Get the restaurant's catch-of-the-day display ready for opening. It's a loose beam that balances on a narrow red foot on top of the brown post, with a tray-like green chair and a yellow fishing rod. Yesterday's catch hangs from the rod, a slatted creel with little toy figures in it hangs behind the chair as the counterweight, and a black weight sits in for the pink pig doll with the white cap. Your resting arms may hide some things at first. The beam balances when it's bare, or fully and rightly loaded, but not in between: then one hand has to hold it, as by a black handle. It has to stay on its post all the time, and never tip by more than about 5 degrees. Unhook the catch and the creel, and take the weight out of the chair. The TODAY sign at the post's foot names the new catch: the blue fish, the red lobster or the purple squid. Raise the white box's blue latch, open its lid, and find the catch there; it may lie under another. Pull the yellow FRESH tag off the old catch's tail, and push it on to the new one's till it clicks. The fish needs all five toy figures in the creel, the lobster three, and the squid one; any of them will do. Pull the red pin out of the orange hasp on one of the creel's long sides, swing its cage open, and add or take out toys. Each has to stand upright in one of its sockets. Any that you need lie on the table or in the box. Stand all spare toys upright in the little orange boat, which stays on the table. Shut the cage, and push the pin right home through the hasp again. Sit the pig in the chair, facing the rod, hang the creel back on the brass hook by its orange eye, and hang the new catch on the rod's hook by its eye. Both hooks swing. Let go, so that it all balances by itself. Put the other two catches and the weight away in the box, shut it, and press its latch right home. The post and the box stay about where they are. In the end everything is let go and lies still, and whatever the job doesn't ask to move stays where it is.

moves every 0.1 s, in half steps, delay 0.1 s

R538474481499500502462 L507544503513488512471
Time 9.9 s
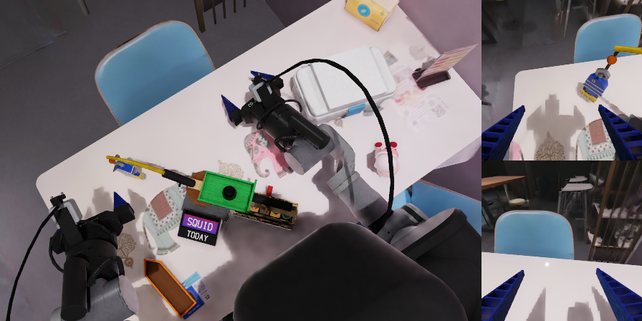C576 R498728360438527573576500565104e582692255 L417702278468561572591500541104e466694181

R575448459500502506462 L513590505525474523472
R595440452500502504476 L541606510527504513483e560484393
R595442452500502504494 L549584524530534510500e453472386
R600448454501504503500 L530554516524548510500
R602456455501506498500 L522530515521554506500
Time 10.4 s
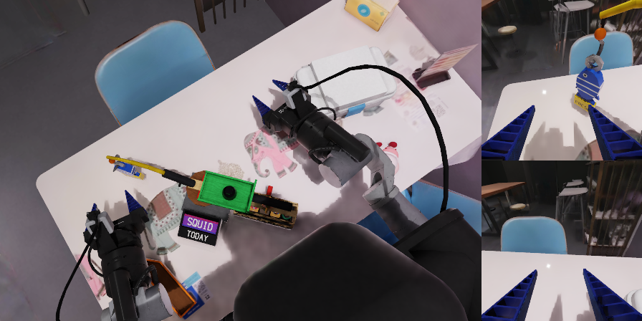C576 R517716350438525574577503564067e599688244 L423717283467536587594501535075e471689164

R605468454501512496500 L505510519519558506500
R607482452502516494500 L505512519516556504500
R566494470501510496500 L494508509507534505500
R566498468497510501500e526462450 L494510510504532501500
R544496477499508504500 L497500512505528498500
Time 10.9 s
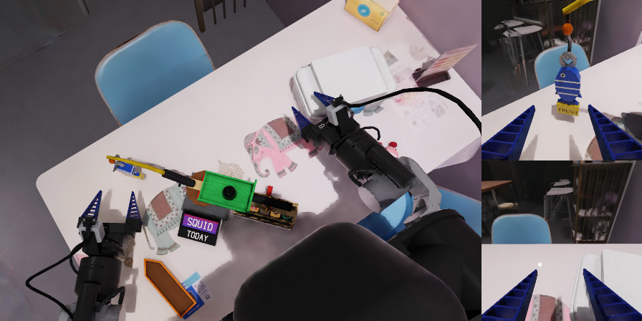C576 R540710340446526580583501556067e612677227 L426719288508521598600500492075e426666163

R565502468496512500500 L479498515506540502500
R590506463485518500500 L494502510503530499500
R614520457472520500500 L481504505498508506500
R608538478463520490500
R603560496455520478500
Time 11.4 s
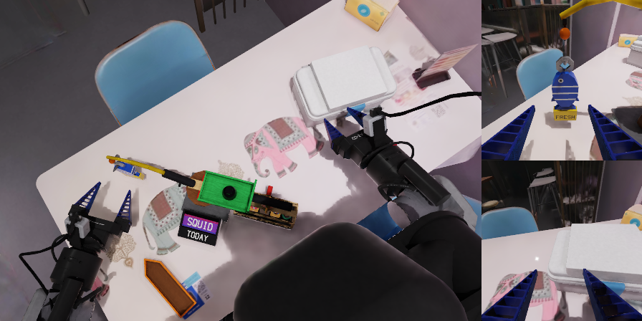C576 R562714331457539581590509543067e617668217 L424718290527518595596500472075e416656178

R582574520456520470500
R566584535456518465500
R532548528476510480500e501530574
R507506514496502494500
hold
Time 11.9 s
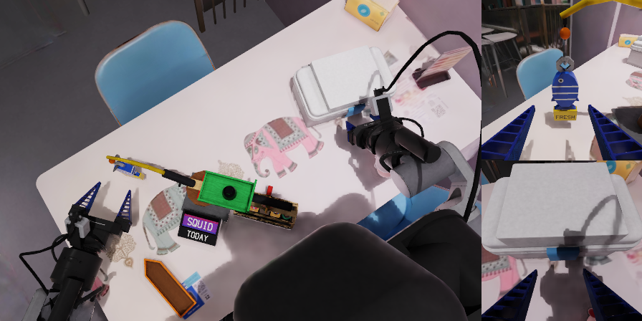C576 R578730335480571568596500528067e618673230 L424718290527518595596500472075e416657178

hold
hold
R502516516500500500495
R503532529500500500495
R497536535500500500495
R493534534500500500495
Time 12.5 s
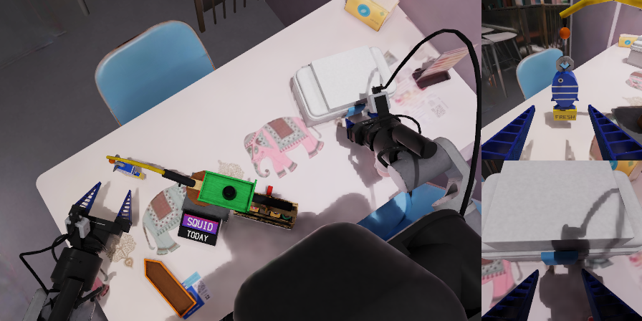C576 R579734338480571568596500528062e618674232 L424719290527518595596500472075e416657178

R494518521502500501495
R500506506500500500495
R499500502500500500495
R499500502500500500495
R499500502500500500495
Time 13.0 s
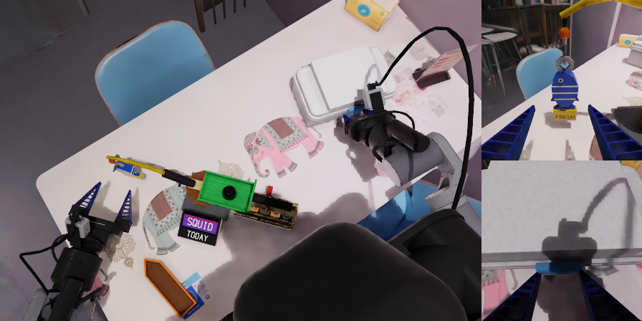C576 R578737342480571568596500528054e616676236 L424719290527518595596500472075e416657178

R500500500500500500495
R500500500500500500495
R500500500500500500495
R500500500500500500495
R502500501500500500495
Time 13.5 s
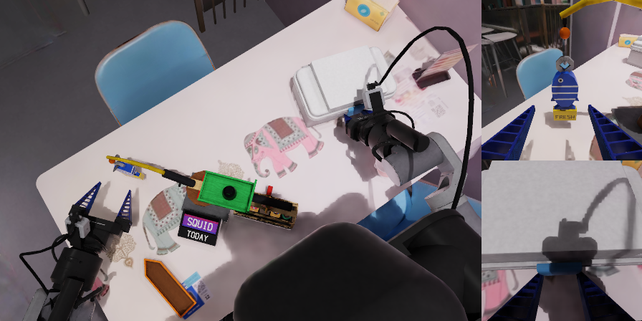C576 R578737342480571568596500528048e616676236 L424719290527518595596500472075e416657178

R502500501500500500495
R502500501500500500495
R502500501500500500508
hold
hold
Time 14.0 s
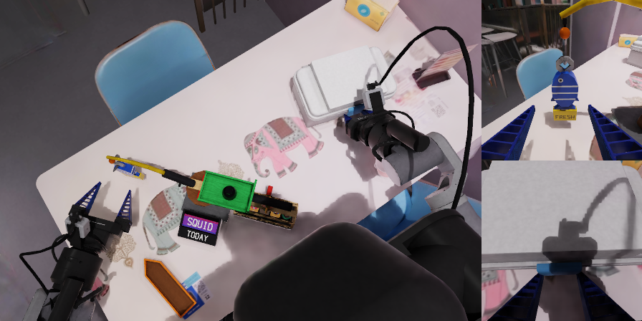C576 R578737342480571568596500528048e616676237 L424719290527518595596500472075e416657178

hold
R504496489471500491500
R507494477445500482500
R505464483455498484500
R502442490473500491500
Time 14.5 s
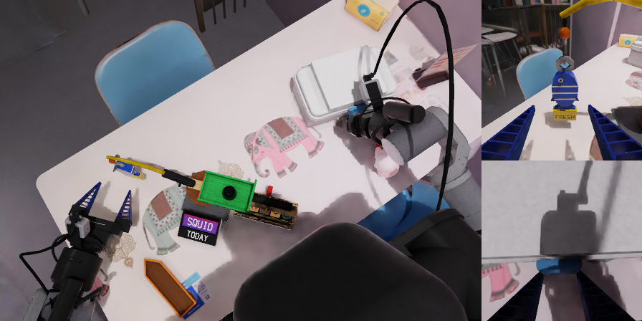C576 R579736338486586548596500528048e619674250 L424719290527518595596500472075e416657178

R497424507489500496500
R490414524
R486412540
R485416548
R482422555507500503500
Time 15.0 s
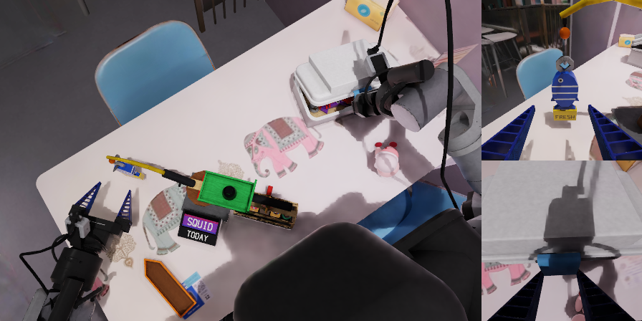C576 R578717342488591540596500528048e621667266 L424719290527518595596500472075e416657178

R481426559514500503500e506462545
R480432565521500506500e507466531
R480438567526498506500
R478448571527500509500
R476452577529500509500
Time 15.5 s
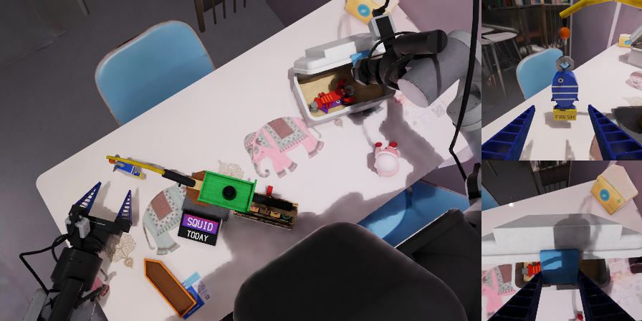C576 R573700359484582555596500528048e621661276 L424719290527518595596500472075e416657178

R476464581529500507500
R475474583529500507500
R475486585527500509500
R473496584527500509500
R477504568523500507500
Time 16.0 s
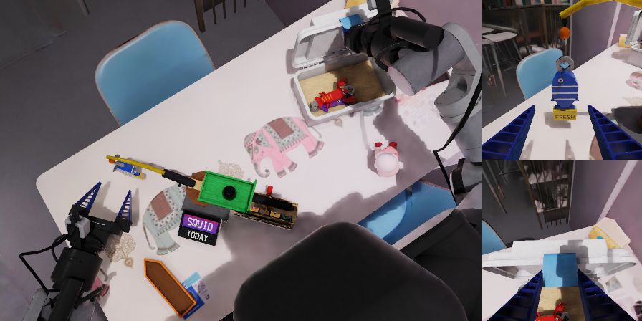C576 R567691381478563574596499528048e616665280 L424719290527518595596500472075e416657178

R482510551517500507500
R483512543513500505500
R484512541513500505500
R489508522507500503516
R494504504502500501516
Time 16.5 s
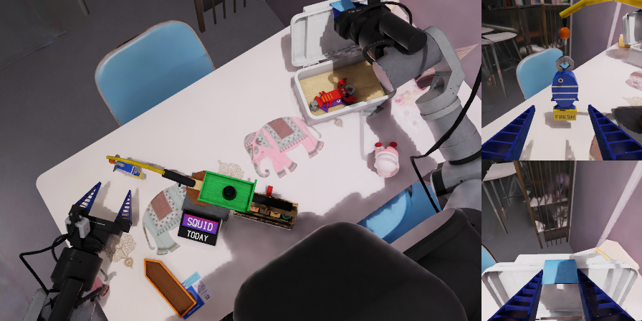C576 R563693394476550583596500528051e610669281 L424719290527518595596500472075e416657178

R494502500500500500510
R492502499
R493502497
R494502498
R494502498
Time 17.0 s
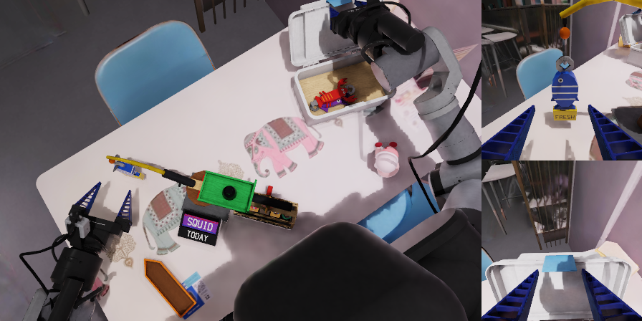C576 R563693394477550583596499527063e609670281 L424719290527518595596500472075e416657178

R494500498
hold
hold
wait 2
R504492484
R509484471
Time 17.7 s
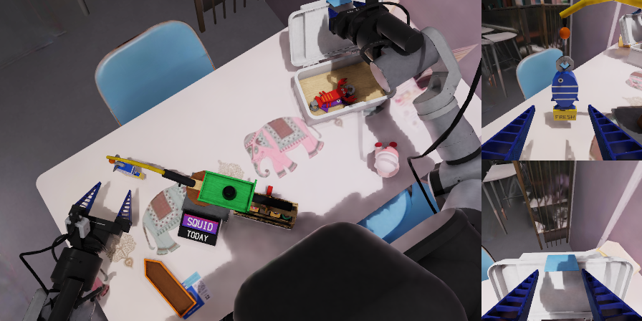C576 R563693394476550583596500528063e609670281 L424719290527518595596500472075e416657178

R514480465
R514478465
R511508461484520509495
R508538458467542517495
R496546457462548519495
